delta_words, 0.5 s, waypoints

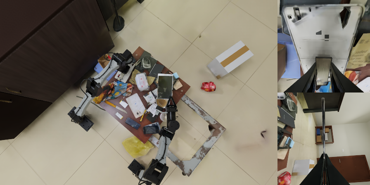R 206 1038 122, 1 1 100, 1 -100 1, 3. L -120 1246 367, 7 100 -6, 86 -9 -50, 30. Camera 1282, 0 99 15, 100 0 0

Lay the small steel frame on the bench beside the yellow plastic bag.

R right 0 close 3 L right 11 up 68 near 84 tipaway 6 cw 19 tipleft 1 close 15
